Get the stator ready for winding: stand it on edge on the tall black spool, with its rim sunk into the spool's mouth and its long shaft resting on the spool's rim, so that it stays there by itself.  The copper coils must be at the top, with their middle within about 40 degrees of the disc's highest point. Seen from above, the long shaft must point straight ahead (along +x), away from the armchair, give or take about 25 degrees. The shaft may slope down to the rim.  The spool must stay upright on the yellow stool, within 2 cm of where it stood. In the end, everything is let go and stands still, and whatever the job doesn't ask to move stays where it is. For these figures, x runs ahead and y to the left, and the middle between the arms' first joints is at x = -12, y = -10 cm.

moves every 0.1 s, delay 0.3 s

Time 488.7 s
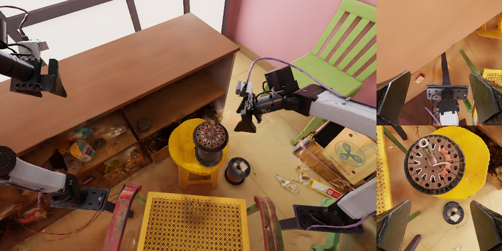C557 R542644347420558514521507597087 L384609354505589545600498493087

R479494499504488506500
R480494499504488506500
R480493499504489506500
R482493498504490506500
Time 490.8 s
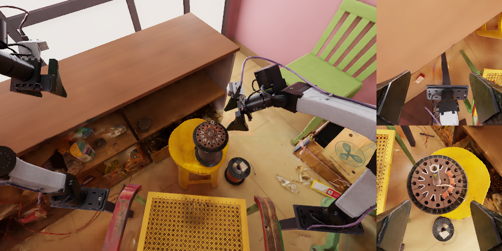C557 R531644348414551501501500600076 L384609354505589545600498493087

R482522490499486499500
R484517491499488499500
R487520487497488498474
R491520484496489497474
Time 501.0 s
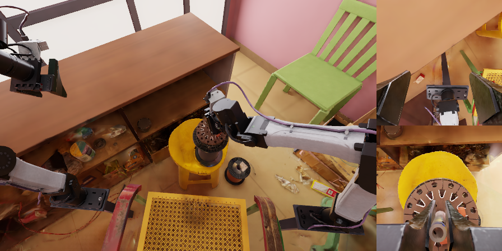C557 R516651352457551574587500550014 L384609354505589545600498493087

R507530495498500496490
R507530495498500496490
R507530494498500497490
R507526494498500497490
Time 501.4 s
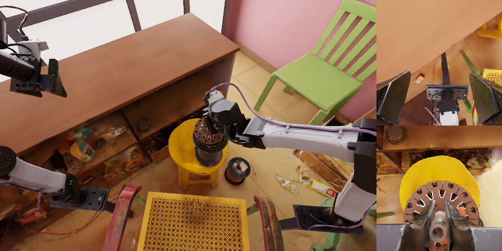C557 R516653353457550575587500550014 L384609354505589545600498493087

R507525494498499497490
R507524494498499497490
R507525494498499498490
R507524494498499497490
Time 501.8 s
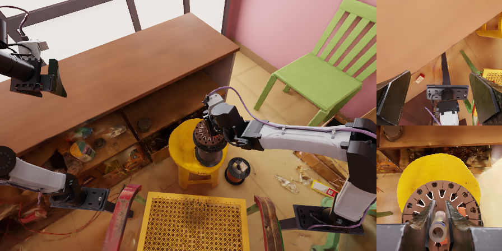C557 R516656353457550575587500550014 L384609354505589545600498493087

R507523493497499497490
R507521493497499497490
R507519493497499497490
R507518493497499497490
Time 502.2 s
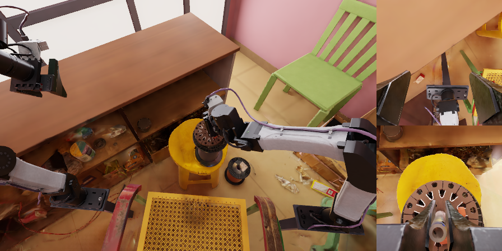C557 R516658353457550575587500550014 L384609354505589545600498493087

R508519493497499497490
R507517493497499497490
R504512495
R502507496
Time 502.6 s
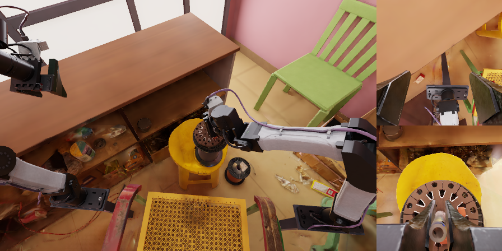C557 R516659352457550575587499550014 L384609354505589545600498493087

R502507496
R502507496
R502507496
R502507496
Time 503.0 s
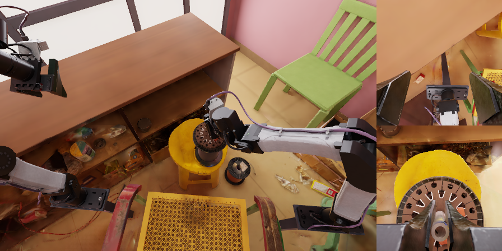C557 R517660352458550575587499550014 L384609354505589545600498493087

R502507496
R502507496
R502507496
R502507496
R502506497
R503506497
R503503497498500498533
R503499497498500498533
R504497496499496499540
R507500494498493498522
R510504493499486499516
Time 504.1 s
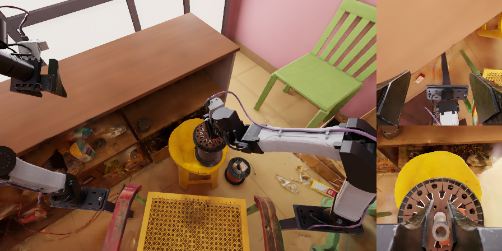C557 R516657353455547576587501550048 L384609354505589545600498493087

R513510491499481498505
R515516492499477499500
R512517493500475500500
R508518490500473501500
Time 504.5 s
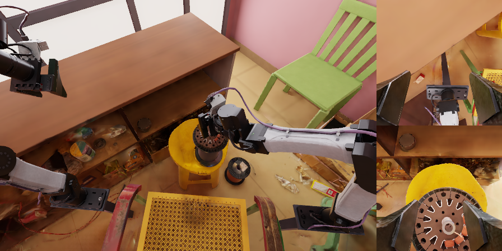C557 R515651352442539571579506561066 L384609354505589545600498493087

R505518487500472502500
R504518486500471503500
R504519486501471503500
R505521485500471503500
